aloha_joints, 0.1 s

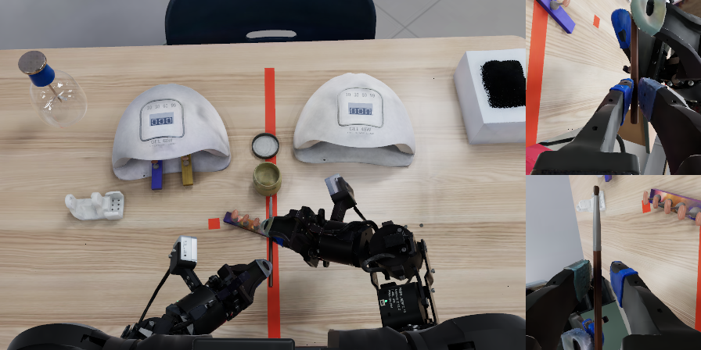R joints -7 4 0 86 70 4 -65, 243 1 120, 32 84 -43, -15 -40 -90, 15. L joints 33 -17 15 107 -74 -5 28, 181 7 136, 58 -71 -40, 12 -41 90, 6. Camera -3 -4 867, 41 2 -91, -2 -100 -3
[0.569, -0.290, 0.260, 1.865, -1.298, -0.087, 0.489, 0.06, -0.127, 0.074, -0.008, 1.496, 1.216, 0.064, -1.139, 0.16]

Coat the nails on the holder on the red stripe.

[0.571, -0.284, 0.253, 1.867, -1.289, -0.083, 0.504, 0.00, -0.123, 0.076, -0.006, 1.494, 1.216, 0.063, -1.141, 0.00]
